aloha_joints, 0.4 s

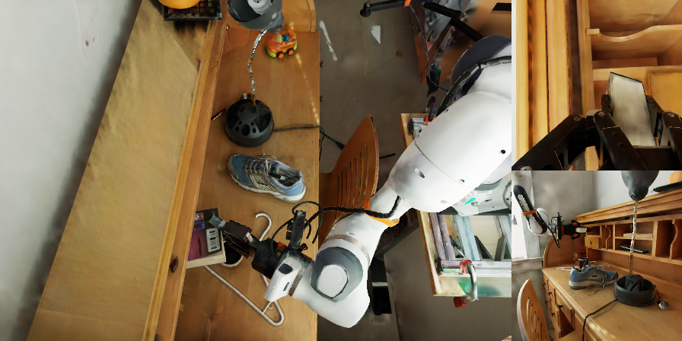R joints 26 28 11 -114 -110 103 55, 681 211 289, 86 -52 -4, -1 6 -100, 32. Camera 574 453 1052, 3 -44 -90, -100 -3 -2
[0.450, 0.483, 0.185, -1.987, -1.928, 1.797, 0.960, 0.38]

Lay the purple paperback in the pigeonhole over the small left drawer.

[0.418, 0.661, 0.166, -1.742, -1.945, 1.840, 0.899, 0.23]
